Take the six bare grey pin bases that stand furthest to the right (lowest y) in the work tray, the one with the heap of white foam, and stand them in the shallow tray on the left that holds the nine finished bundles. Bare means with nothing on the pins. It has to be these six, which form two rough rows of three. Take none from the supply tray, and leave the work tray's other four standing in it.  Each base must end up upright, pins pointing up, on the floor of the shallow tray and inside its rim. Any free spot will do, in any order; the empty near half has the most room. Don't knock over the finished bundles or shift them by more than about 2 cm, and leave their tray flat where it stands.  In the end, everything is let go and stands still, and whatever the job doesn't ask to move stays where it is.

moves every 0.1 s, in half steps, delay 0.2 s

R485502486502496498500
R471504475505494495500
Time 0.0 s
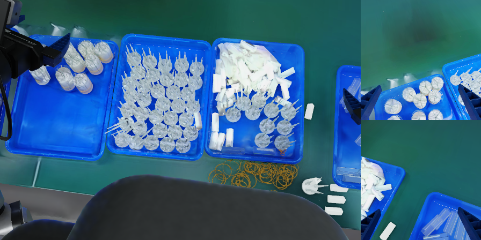C578 R604695311476560576596503528102e597636196 L428670334530562573593500462102e417659229

R445508451506494497487
R425510432504496501488
R408514416505496503483
R403518411507496503489
R404522413507496503485
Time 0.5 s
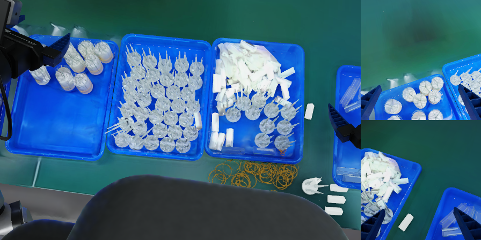C578 R589696298474556578595499532086e590636182 L428670334530562573593500462102e417659229

R408526416505496505490
R423524430505496505489
R437524442503498504493
R457518461503500504494
R467514471
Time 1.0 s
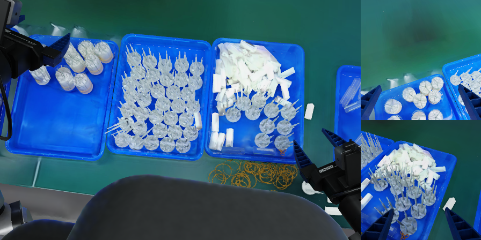C578 R570701280470552580593499536067e577637166 L428670334530562573593500462102e417659229

R483508485
R493502495
hold
hold
hold
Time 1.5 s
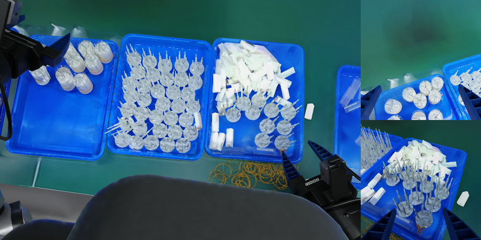C578 R565703276469551580593500536063e570637162 L428670334530562573593500462102e417659229

R500502500500506500500
R500506500500514500500
R496512501500522500489
R496514501500528500489
R494516503500528502488
R495518507500526502493
R495530519500516502500
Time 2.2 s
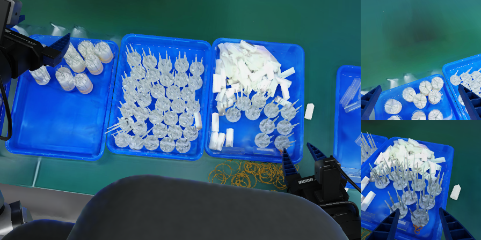C578 R565706276484551585598499519051e563638160 L428670334530562573593500462102e417659229

R493538532500506502500e511524530
R495538531e530522531
R493532528
R495524519
R496518515
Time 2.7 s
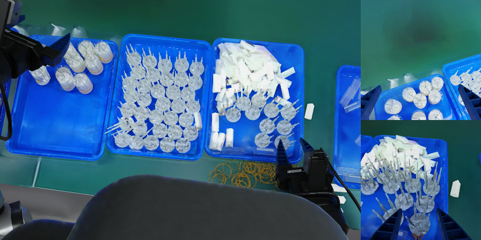C578 R565714282492551586600500509046e559643164 L428670334530562573593500462102e417659229

R497510509500500500467e518502509
R498502502500500500467e517498503
R498500498500498498481
R500500500500498500481
R500500500500500500481
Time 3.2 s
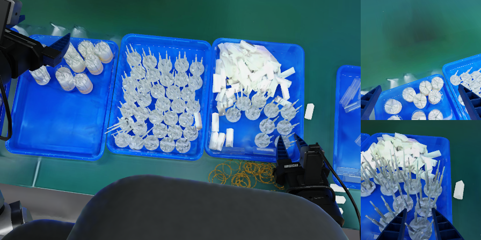C578 R564717284492551586600500509033e561645167 L428670334530562573593500462102e417659229

hold
hold
hold
hold
hold
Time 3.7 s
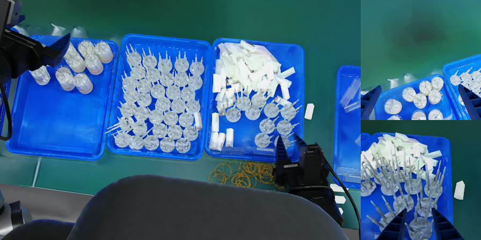C578 R564717284492551586600499509033e561645167 L428670334530562573593500462102e417659229

R500496502 L511504496500504500500
R501494504 L523508490502508502500
R500480502 L538514483502512500494e476494468
R500466500 L547520478502514498494e467492463
R501442494 L558530470500518500490
R500424488e484476468 L569532468502520500493
R494400487502498500490e489468461 L577530466504522497490e486494464
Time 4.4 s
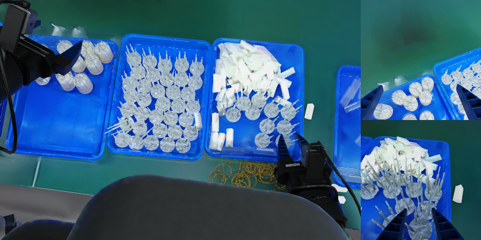C578 R564711284492551586600500510033e558644166 L436673331537560571589501454096e414659223

R483382487500494498490 L579530464502522498492e474490468
R440416515502480498490 L576536460500524500489
R397456540504468499490e531520527 L579532462502524498492
R372486555502460502490e548536555 L577532462501522496490
R368494558502458500490 L577532464501522496493e496498489
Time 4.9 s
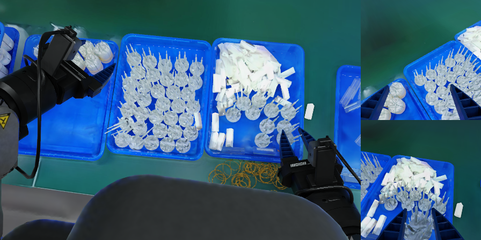C578 R555690284484551584598500519033e554641162 L456680323551558564578502437080e413658216

R368498559500458500490 L577532464501522496489e491496493
R368496559500458502490 L577534462502524498492
R371496561502460502490e534542612 L577532462500522498490
R370498559502460500490e531534622 L573530465500522498493
R383500553504462497490 L564524473502520498492e496500511
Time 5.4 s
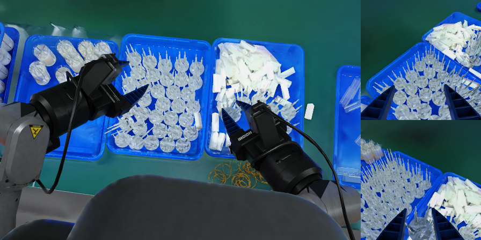C578 R522689298454551573585501553033e562652181 L475688313565555553563501422063e413658214

R396496546502466500490 L555520476501516496495e492498512
R425498533500476500490 L541516481502512498495
R444498528502482500490 L532512486500508500500
R470500513502490500490e510496537 L517506495
R489498504e513496516 L506502499
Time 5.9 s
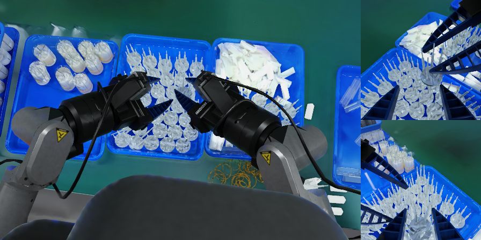C578 R498690309436551558567500574033e566657206 L489694307573553544551501414053e414658216

hold
hold
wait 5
L514510508
L529520515
L534522518
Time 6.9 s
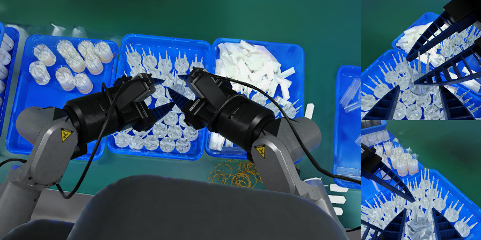C578 R495689310434550556565500576033e567656210 L491695307573553543551501414052e415659217

L531520517e503502530
L525514514e494498525
L517512507
L509506505500500500461
L505502503500500498461
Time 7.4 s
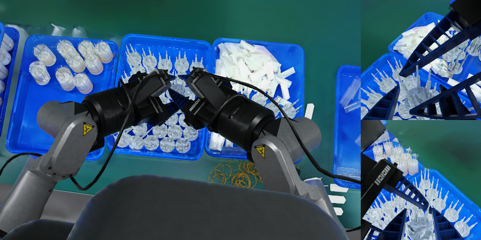C578 R495689310435550556565499576033e567656210 L498699311573553543550501414052e418660222

L500500502500500498475e489496508
L500500500500500500486e489496506
L500500498500500500486
L500500498500500500486
hold
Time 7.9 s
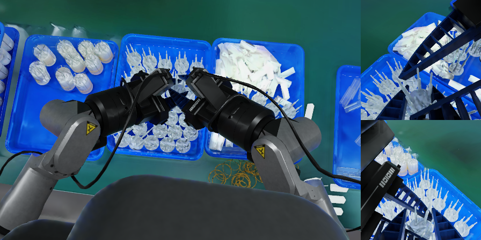C578 R495690310435551556565499576033e567656210 L499700311573553543550501414028e417660223

R500500500498500500514
R502500500498500500511
R518486485500500500508
R536474471
R563484456500516500500 L486500500e480494501
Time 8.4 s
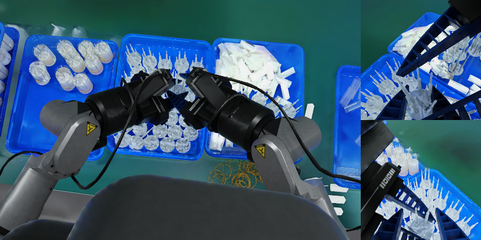C578 R495689309434551556565500576043e567656208 L499700311573553543550501414028e417660223

R584496447500528500500 L471500499500496500490e472490493
R589518442498540500500e488478370 L446502495500492500490
R590532448498548498500 L430502492500490500490
R584536445496548501500 L401502493500486502490
R584536447496550503500 L385502492500482502490
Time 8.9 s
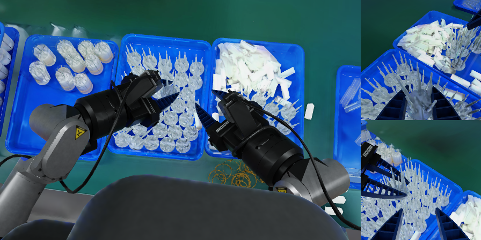C578 R516689298452550572583498556043e566651184 L490700310571552546554500416028e410656219

R586538446496550503500 L370504490500480502490
R586542446496550503500e426454426 L364504487498480500490
R582546449498548502500e428460446 L360504488498480500490
R576550448498544500500 L360504488500480502490
R545534466496526501500e456482481 L415506492498486502490e488480468
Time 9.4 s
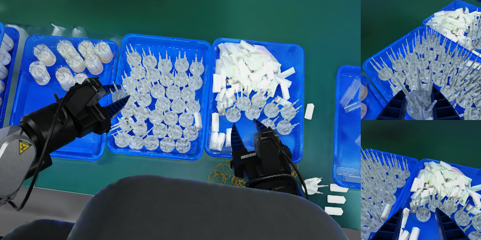C578 R536696287483550585598499519043e550643163 L461700308564552556566500425028e398649208

R514514485496508501500e495494495 L471504497e504498487
Re510500500 Le506502497
Re512500500 Le500500500
R521512490500512500500 L455528496500494500490
R521512490500512500500e481496497 L455528496e501498492
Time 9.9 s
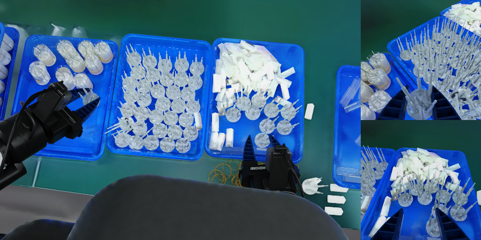C578 R543701281497551586600500504043e542639159 L447700307559553561572500430028e395644202

R510512490498506500500e498498498 L475516498e501500494
Re510500498 Le502502500
R498504498e512500498 Le500500500
Re512500500 Le500500500
Re512500500 Le500500500
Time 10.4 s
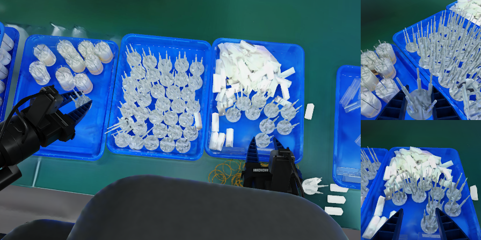C578 R546703280502551586600500498043e541639158 L442704306558553562573500432028e395644201

Re512500500 Le500500500
R522514488500512500500 L455526496500494502490
R522514488500512500500e481496497 L455526496500494500490e505502493
R510510490498506500500e494498499 L477516496e503500495
hold
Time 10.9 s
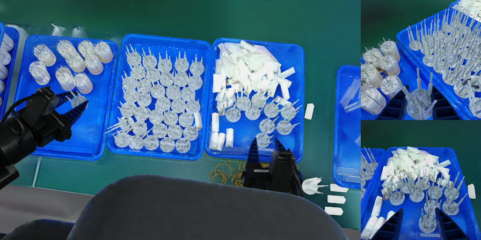C578 R548705279505551586600500494043e541638158 L436707306556553564575501434028e395644201

hold
hold
hold
hold
hold
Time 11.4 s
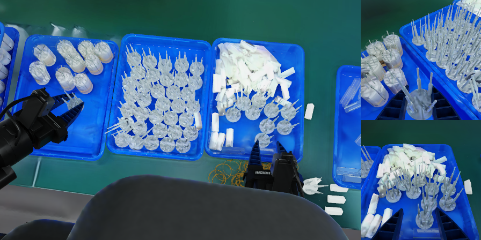C578 R549705279506551586600500493043e540638158 L436707306556553564575500434028e396644200

hold
hold
R511514504500498500500 L500518500
R520528509500496500500 L498534500502500502490
R520542521 L500546498
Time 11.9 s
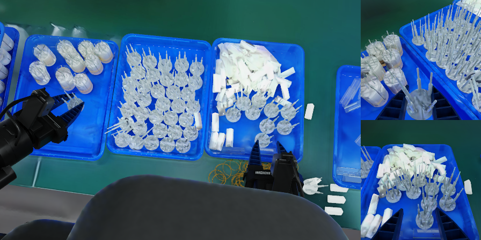C578 R549705279505551586600500494043e542639159 L436708306556553564575501434028e397645201

R512546532 L500548498
R506540533 L500548500
R503534530 L498548500
R504524522 L498544500498498498490
R503518516e485514519 L498538500
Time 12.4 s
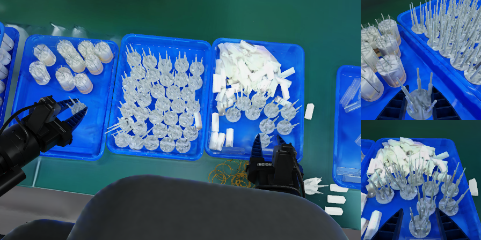C578 R551715285504551586600499496043e546645165 L435720306556553564575502434028e402650204

R501508508500500502470e482506511 L498528502
R503502504500502502470 L498522500
R504502499500502500482 L498512502500498500522
R502502498500500500487 L500504500500498500522
R502502498500500500487 L500502500500500502515
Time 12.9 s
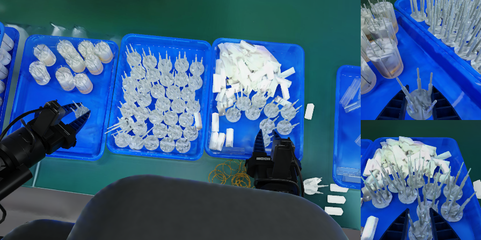C578 R552717288504550586600500496027e544647169 L435727306555553564576501435030e405653207

R502502498500500500487
hold
hold
Re500500500 Le502500500
R498486498 L492490491
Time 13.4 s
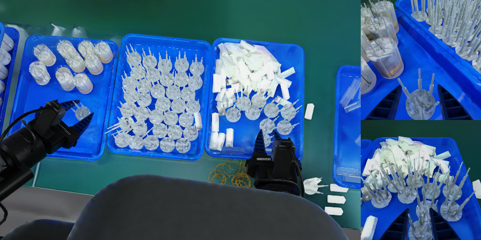C578 R552717288504550586600500496027e544647168 L435727306555553565576501435048e405653207

R498486498e497496492 L492488491e494494489
R500488502e502498498 L495496495e497496494
R496480501 L492488491
R496482501e499496494 L492490491e494494489
R498490502e504498497 L493496495e497496494
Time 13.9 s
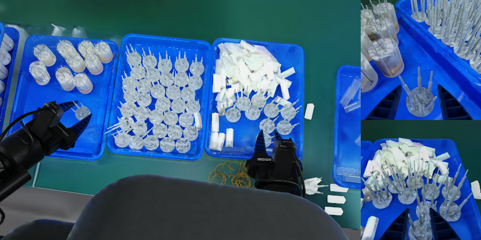C578 R552715287504550586600500496027e544646167 L434725305555553565576501435048e404652205

R494460499 L485470484
R494460499e498488486 L485470484e486482476
R496478503e505496493 L490490492e494492489
R493462497 L487472482
R480412499500496500490 L491424483
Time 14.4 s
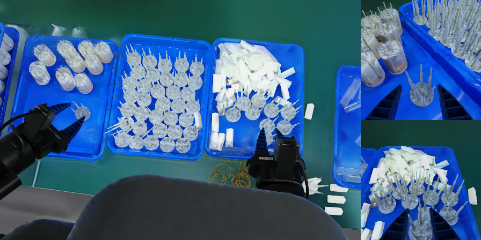C578 R551709287504550586600500495027e543644164 L431721302555553565576502435048e401648200

R470378503502494500490 L497396492
R437412523502476500490 L547416502502510502500
R408454542502460500490 L584444506502516502500
R397482552502452500490 L611468509500518500500
R398488554504450499490 L614478515502518500500
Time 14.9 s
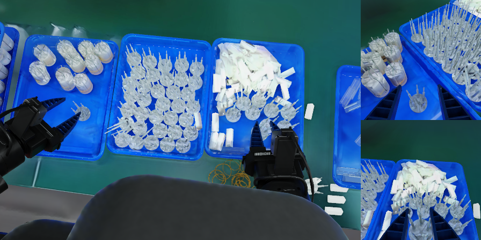C578 R541691289494552585600500507027e546643164 L436703301557553563574501433048e395642196

R399496552504450499490 L618482514502520500500
R400498554502452500490 L618480516502520500500
R400498554502452498490 L618480516502520500500
R399496552504450497490 L618480516502518498500
R413496546504456497490 L608480514502516498500
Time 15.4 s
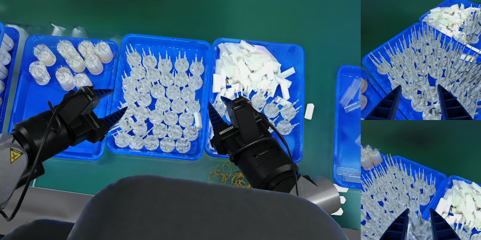C578 R512690302454551573585501552027e568652188 L468698304567554552561501421048e398648207

R426498541502464498490 L598482513502516500500
R445498532502474498490 L573486512500512500500
R461498523502480498490 L554490507500508500500
R480498512502488500490 L525496504
R495498507 L508500501
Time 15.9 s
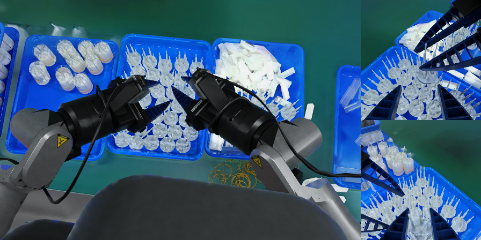C578 R496690310436551558568500574027e576653212 L489694306572553544552501414048e407655217

hold
hold
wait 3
L514510510
L529520517
L536520518
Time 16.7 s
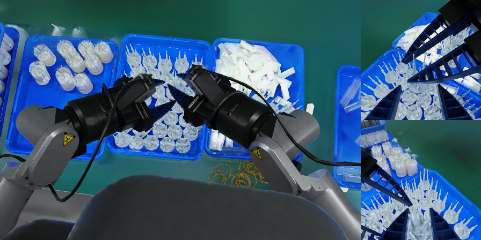C578 R495690312434550556565500576027e577652216 L491695307573553544551501414048e409656219

L531520517
L525516514
L520510509
L511504506500500500465
L505502503500500500465
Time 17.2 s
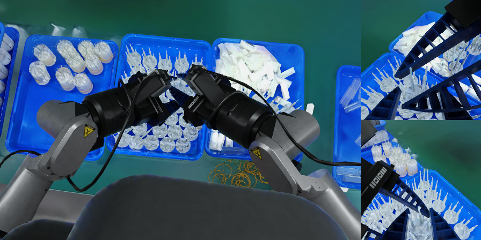C578 R494690312434550556565500576027e577652216 L498700311573553543551501414048e415659224

L502502502500500500478
L504500497500500498486
L502500498500500498486
L502500498500500498486
hold
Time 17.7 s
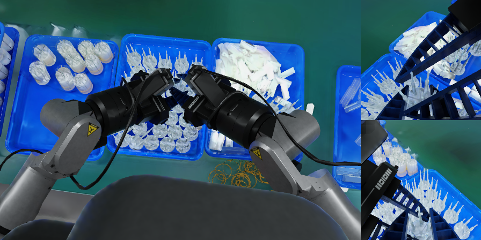C578 R495690311434550556565500576027e577652216 L499700312573553544551501414028e416659224

R500498498500500500514
R500498498500500500511
R518486485500500500507
R535476469
R572482459498506500500 L484500501
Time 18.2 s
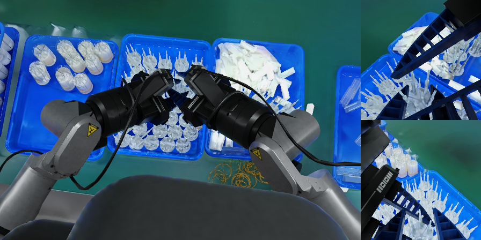C578 R495689310434550556565500576037e579650213 L499700311573553544551501414028e415659224

R597492453498512500500 L467498500500496500490
R620516457500518498500 L441500500500490502490
R625528460500522498500 L426500497500488500490
R631538459497522496505 L402502497500484500490
R629536459498522498505 L384502496500482502490
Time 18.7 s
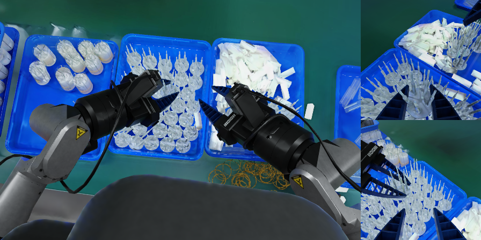C578 R519688301441549564573500568037e592641199 L489700311571552547555500416028e410657219

R633542459498522498500 L369502492500480502490
R631546459497522496500 L363502493500478502490
R625552458495520495500e540430485 L361504492498478502490
R597550465493516493500e467512439 L361502492500478502490
R573530475498514502500e436544424 L414504495500486502490
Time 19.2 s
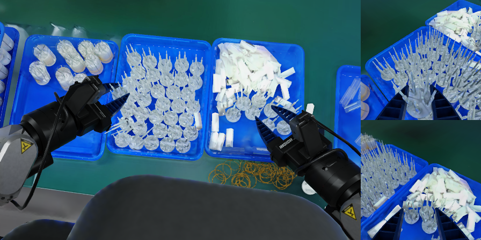C578 R550697292454550573584499554041e601627187 L458700309562552559569501427028e399649207

R572524479501516504500 L414506495498486500490
R574528481500514502500 L387500493500482500490
R560528483500512500505 L369532494498478502490
R545522488500510500505 L385558494498482500490
R519510493 L430578496498488500490
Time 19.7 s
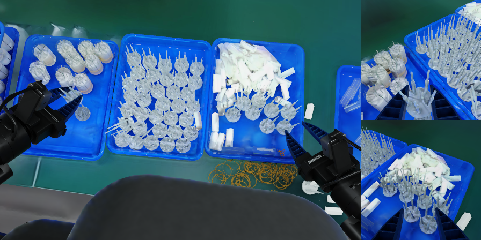C578 R566703287461550577589499546042e593631176 L433701308553552567578502437028e394643200

R508504497 L468584502500494500490
L496566503
L501548504
L499520506
L501504504
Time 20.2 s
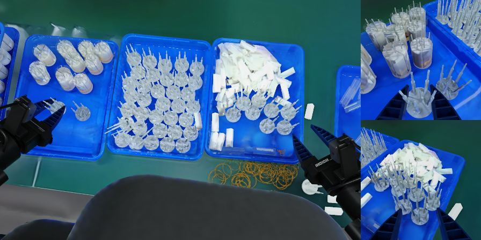C578 R570705286463550578590500543046e590633175 L421719306548553570582502442028e400648202

L499498504
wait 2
R504504501500494500500 L498506502
R506510501500488500500 L500514500
R513516504500480500495 L500518500
R515518504500474500495 L500518502
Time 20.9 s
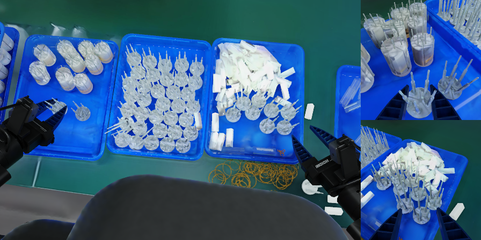C578 R570706285460550577589500546046e590634176 L421722307548553570582502442028e401650204

R520518509500476498494 L500516502
R520518509500478498500 L500514502
R505524517500484500500 L500512502
R491530528500490500500 L500508502
R479528528 L500506500500498500522
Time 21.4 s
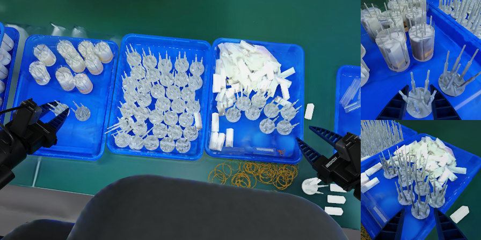C578 R572711286445551567577500564039e592638187 L421726307548553570582501442028e403652206

R478524524 L500506500500498500522
R483518517 L500504498500500500515
R488514512
R495506507500500498474
R498502502500500500474
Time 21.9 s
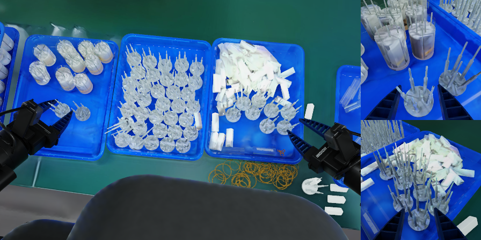C578 R568716291443550565575500566039e591642195 L421727307548553570582501443048e404652207

R498500500500500500486
R500502500500500500494
R500500500500500500494
R500502500500500500494
R502484498500500500504 L492486491
R503466495 L486472480
R507434493 L476444468
